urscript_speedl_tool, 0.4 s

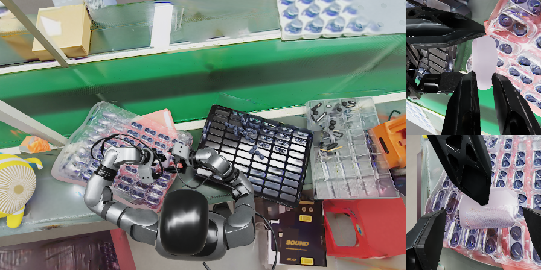R -131 966 203, -89 45 2, 14 23 96, 70. L -152 949 206, 45 89 12, -89 45 3, 14. Camera 1139, 0 95 30, 100 0 0

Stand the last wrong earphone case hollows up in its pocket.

speedl(in_tool([-0.003, 0.001, 0.010, 0.00, -0.01, 0.00]), a=5) # right
rq_move(119) # right
speedl(in_tool([0.001, 0.000, 0.000, 0.00, 0.00, 0.01]), a=5) # left
rq_move(224) # left
